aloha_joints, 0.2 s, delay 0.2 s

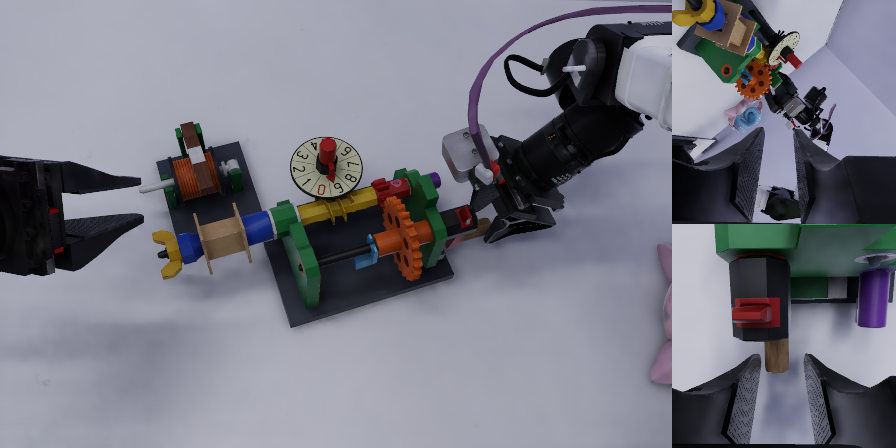R joints 5 122 89 -68 -39 -107, 360 -191 49, -19 61 -77, 95 31 1, 34. L joints -12 59 50 -35 21 -101, 274 156 230, 59 -49 -64, 75 3 66, 23. Camera 3 12 706, 47 -5 -88, -1 -100 5
[-0.206, 1.032, 0.879, -0.611, 0.367, -1.757, 0.26, 0.088, 2.126, 1.560, -1.180, -0.677, -1.862, 0.39]

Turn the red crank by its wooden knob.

[-0.206, 1.032, 0.879, -0.611, 0.367, -1.757, 0.27, 0.105, 2.115, 1.532, -1.153, -0.677, -1.839, 0.38]
